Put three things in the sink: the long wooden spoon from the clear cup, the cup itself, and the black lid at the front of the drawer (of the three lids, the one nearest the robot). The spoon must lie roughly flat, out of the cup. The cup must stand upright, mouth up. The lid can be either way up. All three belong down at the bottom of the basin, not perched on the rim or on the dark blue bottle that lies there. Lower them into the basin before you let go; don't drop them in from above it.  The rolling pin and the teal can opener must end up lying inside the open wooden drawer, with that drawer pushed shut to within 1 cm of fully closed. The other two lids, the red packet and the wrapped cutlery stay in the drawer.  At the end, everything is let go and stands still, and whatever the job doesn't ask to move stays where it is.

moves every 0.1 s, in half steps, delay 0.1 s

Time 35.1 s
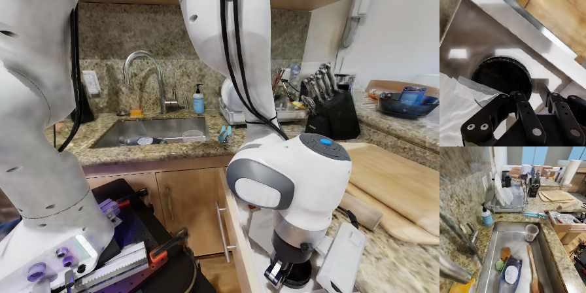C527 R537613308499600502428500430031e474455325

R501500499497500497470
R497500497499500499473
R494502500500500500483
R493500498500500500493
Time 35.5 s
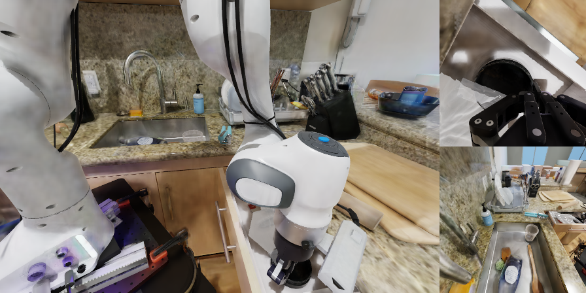C527 R538613308500600500428500430007e474455325

R493500498500500500494
R493500498500500500494
R493500498
R493500498
R493500498
R493500498
R493500498
R493500498
R493500498
R493500498
R493500498
R493500498
R493500498
R493500498
R490474498
R487450498
R485406498
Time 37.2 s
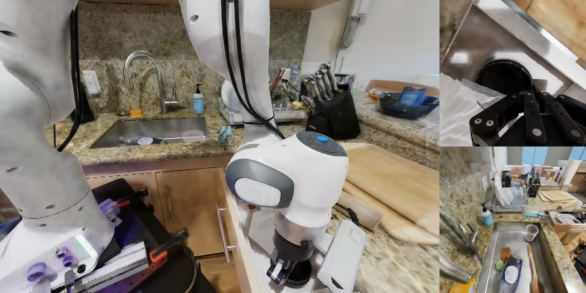C527 R538612308500600500429500430007e473454325

R486364499e390418483
R487322506e355402476
R485296511
R475286520504504502494
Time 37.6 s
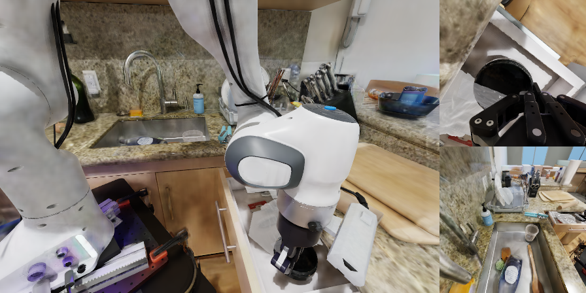C527 R538598307501600498429499430007e463447323

R464286535504504502494
R439326579504508502494
R417364617505510503494
R400416649505512503494
